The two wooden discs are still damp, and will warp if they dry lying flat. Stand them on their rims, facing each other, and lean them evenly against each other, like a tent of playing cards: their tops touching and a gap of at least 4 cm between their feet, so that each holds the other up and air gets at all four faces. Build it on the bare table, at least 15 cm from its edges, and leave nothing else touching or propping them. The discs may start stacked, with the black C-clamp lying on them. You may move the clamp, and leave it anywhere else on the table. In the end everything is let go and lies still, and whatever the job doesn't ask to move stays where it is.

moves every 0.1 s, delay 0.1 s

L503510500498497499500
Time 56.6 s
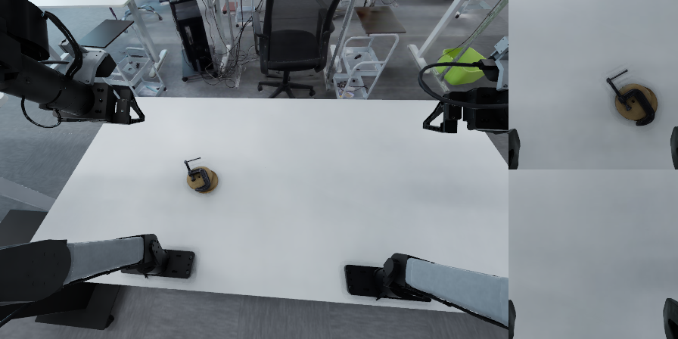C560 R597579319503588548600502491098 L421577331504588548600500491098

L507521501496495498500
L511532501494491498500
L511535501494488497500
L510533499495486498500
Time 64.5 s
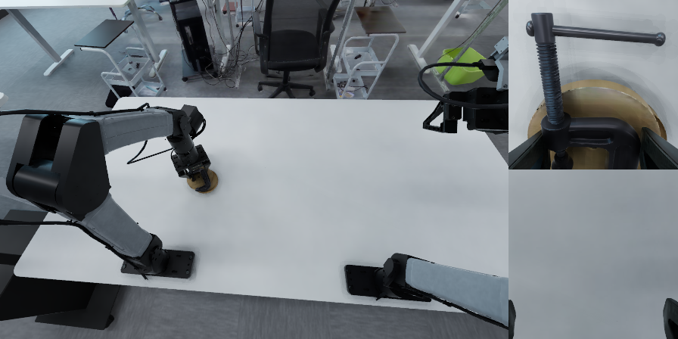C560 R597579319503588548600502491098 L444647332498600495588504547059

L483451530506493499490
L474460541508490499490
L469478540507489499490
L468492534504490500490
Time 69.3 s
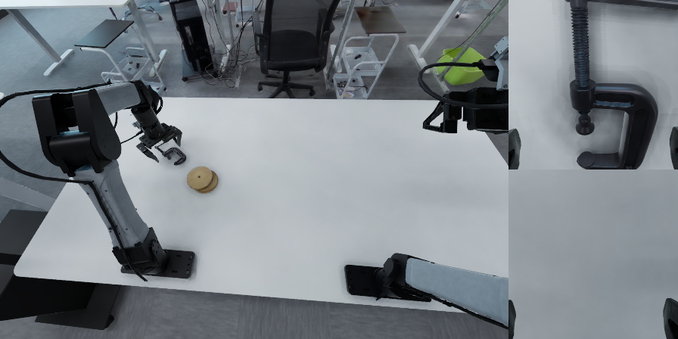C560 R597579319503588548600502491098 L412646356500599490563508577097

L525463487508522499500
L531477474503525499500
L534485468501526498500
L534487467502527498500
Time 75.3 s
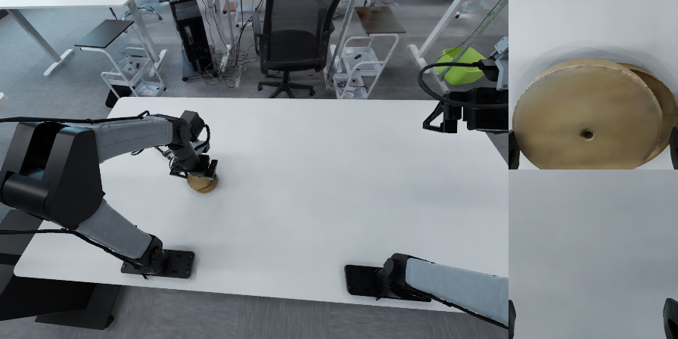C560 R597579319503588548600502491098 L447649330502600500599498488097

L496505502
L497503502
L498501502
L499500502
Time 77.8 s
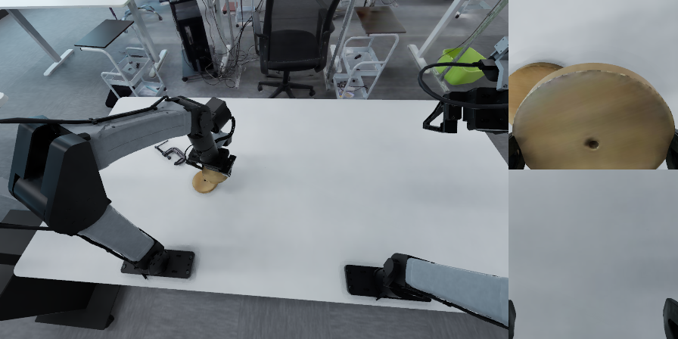C560 R597579319503588548600502491098 L465636328501600501594500467090

L539501489499510501490
L540500490499511500490
L540500490499511500490
L540500489499511501490
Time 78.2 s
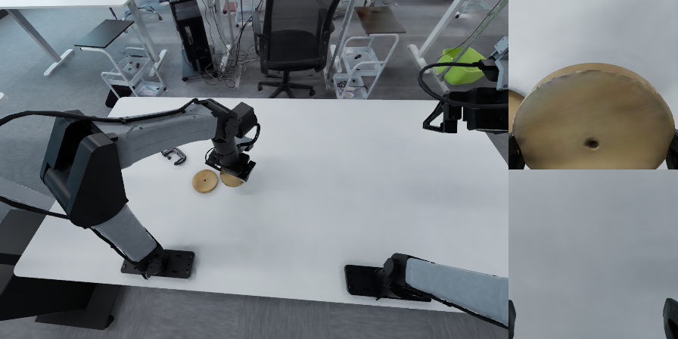C560 R597579319503588548600502491098 L480637325501600501588500453090

L540500489499511501490
L539500489500511501490
L539502490500512501490
L539503489499513501490
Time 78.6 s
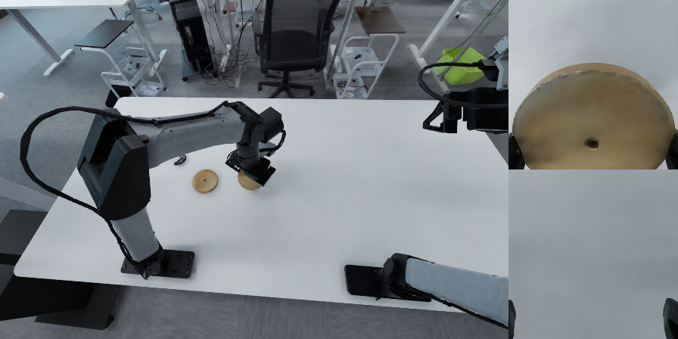C560 R597579319503588548600502491098 L496638322501600501580500440090

L538504490499513501490
L529514491499511501490
L520520493500508500490
L512524495499505501490
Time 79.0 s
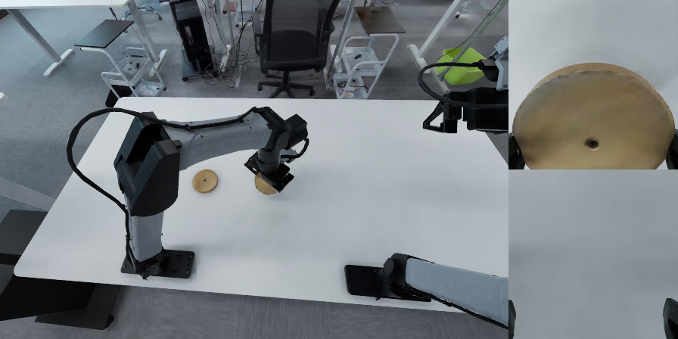C560 R597579319503588548600502491098 L507641320500600500573500431090

L509521496499504501490
L506518495499503502490
L503515495
L501512496
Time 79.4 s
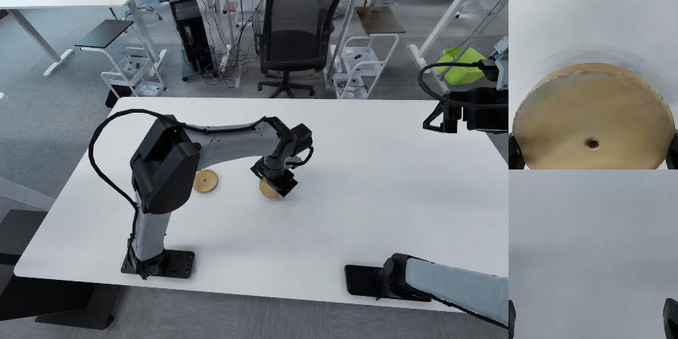C560 R597579319503588548600502491098 L510647319500600500570500429090

L499512496
L496515495
L494517493498501503490
L492518492498501503490
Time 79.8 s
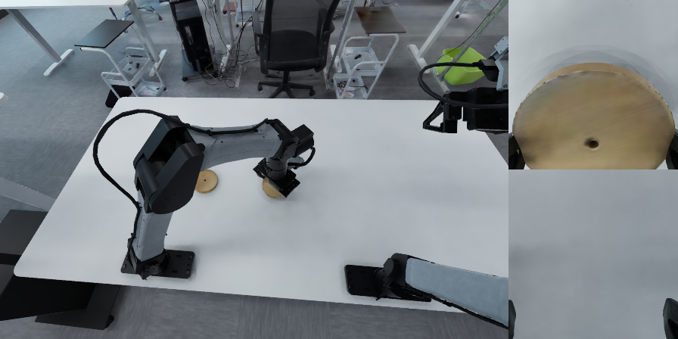C560 R597579319503588548600502491098 L512649320502600501570500428090

L492517492498501503490
L492513492498501503490
L492510492498501503490
L492509492498501503490
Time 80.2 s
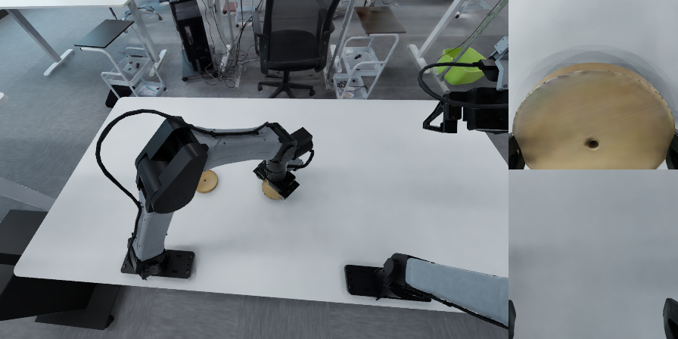C560 R597579319503588548600502491098 L512651320502600501570500428090

L493509492498501503490
L493508493498501503490
L495506494498501502490
L497504496
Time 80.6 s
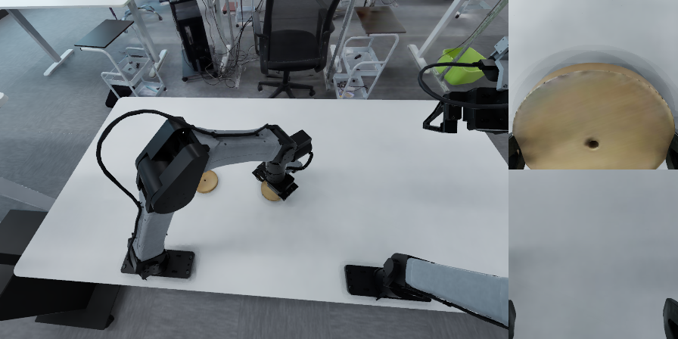C560 R597579319503588548600502491098 L511653319500600500570500428090

L498502498
hold
hold
hold
L499501500500500501514
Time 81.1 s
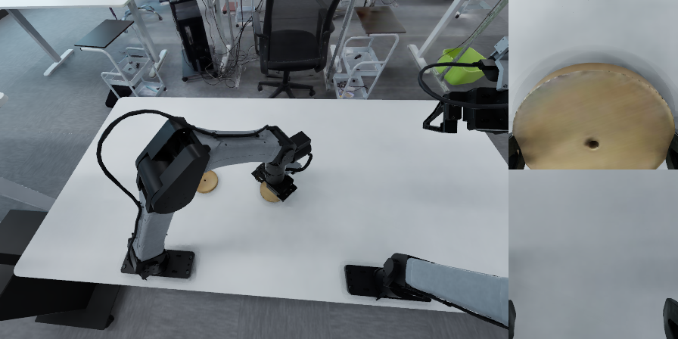C560 R597579319503588548600502491098 L510653318500600500569500428090

L499500500500500501509
L499493500500500500507
L500485500
L499471501
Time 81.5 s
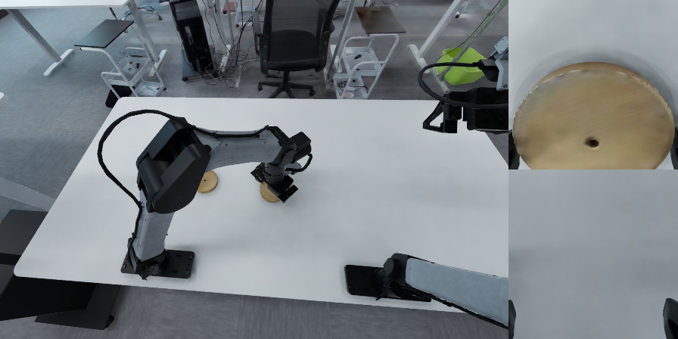C560 R597579319503588548600502491098 L510653318499600499569500428097

L500457504
R491507499498496499500 L496450509504499495500
R482515499497493498500 L489447512505497493500
R472523498495489497500 L483455512506497493500
